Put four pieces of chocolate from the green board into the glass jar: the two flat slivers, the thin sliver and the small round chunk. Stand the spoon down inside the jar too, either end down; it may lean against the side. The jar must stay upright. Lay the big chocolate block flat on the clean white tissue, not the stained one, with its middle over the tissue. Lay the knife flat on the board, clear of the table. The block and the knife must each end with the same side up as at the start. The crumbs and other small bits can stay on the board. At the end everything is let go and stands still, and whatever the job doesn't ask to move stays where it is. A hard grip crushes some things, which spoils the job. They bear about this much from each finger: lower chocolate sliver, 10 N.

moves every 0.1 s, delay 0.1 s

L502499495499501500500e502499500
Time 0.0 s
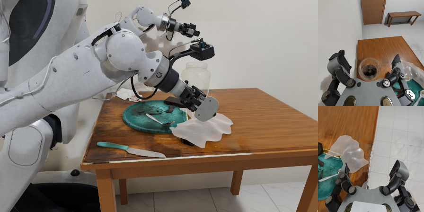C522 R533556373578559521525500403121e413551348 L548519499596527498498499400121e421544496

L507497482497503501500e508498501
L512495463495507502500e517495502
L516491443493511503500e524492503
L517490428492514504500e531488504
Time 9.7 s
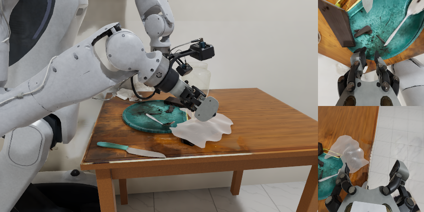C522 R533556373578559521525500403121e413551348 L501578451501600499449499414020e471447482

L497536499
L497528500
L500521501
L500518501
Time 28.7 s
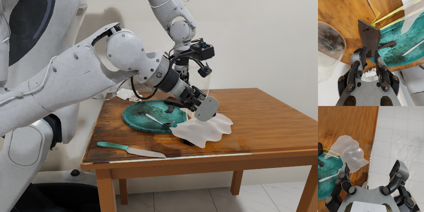C522 R533556373578559521525500403121e413551348 L524579466500600499451499413019e473455470

hold
hold
hold
L500506500500499499540
L500511500500499499540
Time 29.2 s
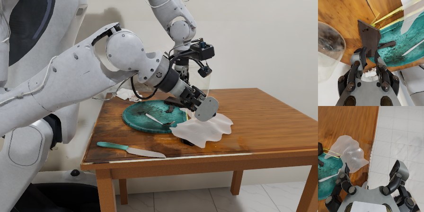C522 R533556373578559521525500403121e413551348 L525579466500600499451499413025e473455470

L498513500500499500540
L499513500500499500524e505511512
L500515499500500500512e505512515
L499516497
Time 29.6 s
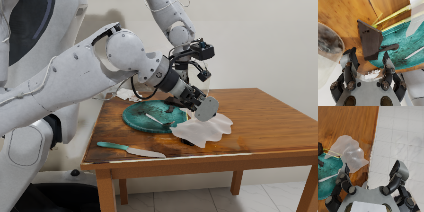C522 R533556373578559521525500403121e413551348 L524584467501600500452500412072e475459472

L499516498
L500515500
L501511500
L501508500e502508509
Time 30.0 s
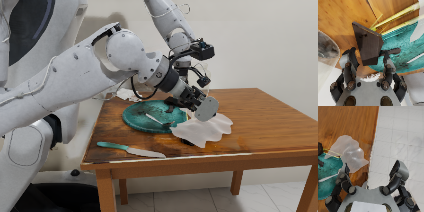C522 R533556373578559521525500403121e413551348 L524590466500600499452499412073e476464474

L501504500e501504509
L499501498
hold
hold
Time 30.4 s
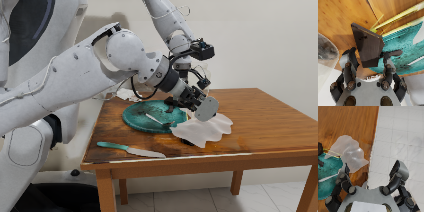C522 R533556373578559521525500403121e413551348 L524591466500600499452499412073e476465476

hold
L500500500500500500460
L500500500500500500460
L500500500500500500460
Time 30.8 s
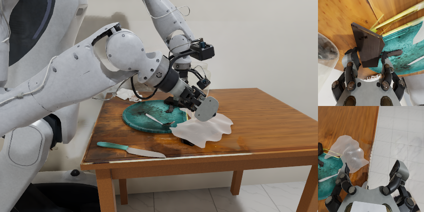C522 R533556373578559521525500403121e413551348 L524591466500600499452500412062e476465476

L500500500500500500460
L500500500500500500460
L500484500
L500468500
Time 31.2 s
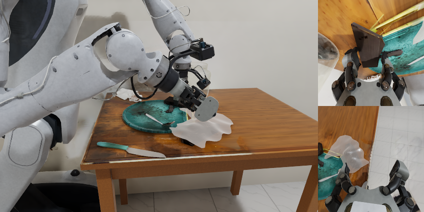C522 R533556373578559521525500403121e413551348 L524590466500600500452499412062e476464476

L494460505500504499490
L484462510500509499490
L468474518500517500490
L459484524500522500490e485465510
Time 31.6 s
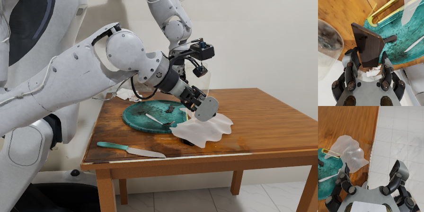C522 R533556373578559521525500403121e413551348 L519577468500600499443499418062e472450477

L451491528501522501490e486470511
L452492525500522500490
L452493525500523500490
L451493527501523501490
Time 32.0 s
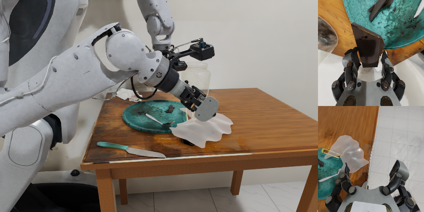C522 R533556373578559521525500403121e413551348 L501574478501600499419500442062e467438480

L452493527501523501490
L452493526501523500490
L471496516500512500490
L489498506
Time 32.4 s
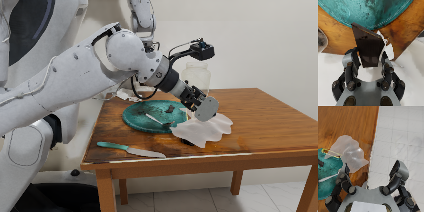C522 R533556373578559521525500403121e413551348 L482571487500600500404500471062e462432481

L502499501
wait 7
L498501503501501500490e501501500
L494505511503505500490e502503501
L486509520505509500490e505506502
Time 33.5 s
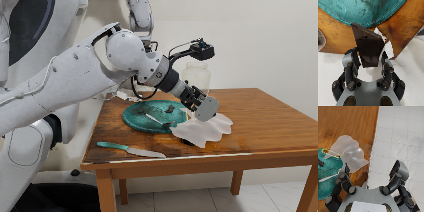C522 R533556373578559521525500403121e413551348 L481571489501600500404501473062e462431482

L478513526506513501490e507509504
L473515528506516501490e508511505
L469515526504518502490e509513506
L465515521502520503490e509513506
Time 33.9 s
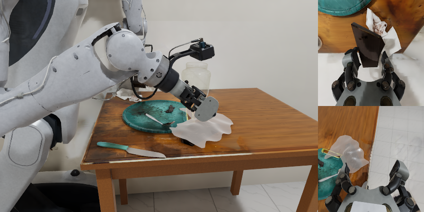C522 R533556373578559521525500403121e413551348 L475576499503600508400503495062e464434483

L463514515500520503490e509514506
L462512508497519503490e508514506
L462509502495517504490e507512505
L466506498495514504490e506511505
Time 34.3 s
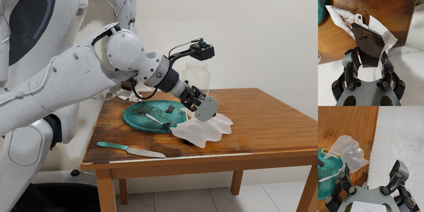C522 R533556373578559521525500403121e413551348 L462581504503600505403501524062e467439486

L472504496496511503490e504508504
L482503497497506502490e503506502
L491501499e502503501
L496500500
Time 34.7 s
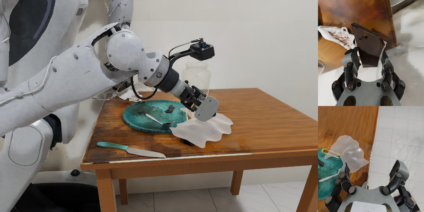C522 R533556373578559521525500403121e413551348 L453582503500600500407500537062e469442487

L497500499
hold
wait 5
L500504500
L500507500
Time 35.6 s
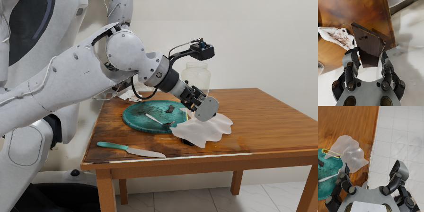C522 R533556373578559521525500403121e413551348 L453582503500600500407500537062e469442487

L501506500
L501506500
L501507501
L501506500
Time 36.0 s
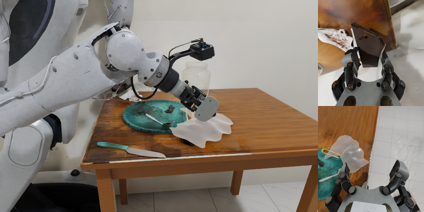C522 R533556373578559521525500403121e413551348 L452585503499600500407500537062e470445487

L501506500
L501507500
L501507501
L501506500
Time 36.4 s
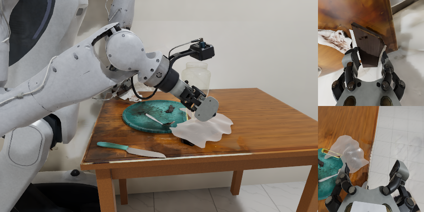C522 R533556373578559521525500403121e413551348 L452587503499600500407499537062e471448488

L501505500
L501504500
L501504501
L502504500
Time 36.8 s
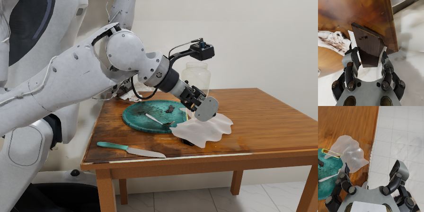C522 R533556373578559521525500403121e413551348 L452589503499600500407499537062e472450488

L501504500
L501504500
L501504501
L502504500
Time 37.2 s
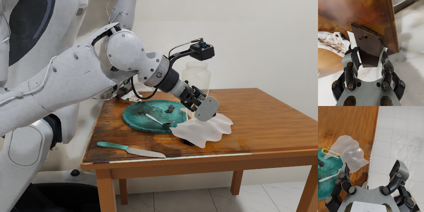C522 R533556373578559521525500403121e413551348 L452591503499600500407499537062e472451489

L500500500
L500500500
hold
hold
